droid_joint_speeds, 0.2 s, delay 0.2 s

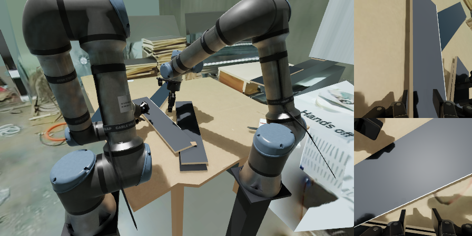R joints -58 -114 -101 -59 107 -52, 523 -52 61, -20 22 -96, 97 -11 -23, 40. L joints -82 -111 -151 32 59 -34, 469 94 66, 63 -44 -64, 22 -69 69, 40. Camera -401 111 584, 83 -18 -53, -22 -98 0

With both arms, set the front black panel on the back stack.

[-0.14, -0.07, 0.01, 0.02, 0.35, 0.50, 0.54, -0.02, 0.00, 0.01, 0.00, 0.03, -0.01, 0.55]
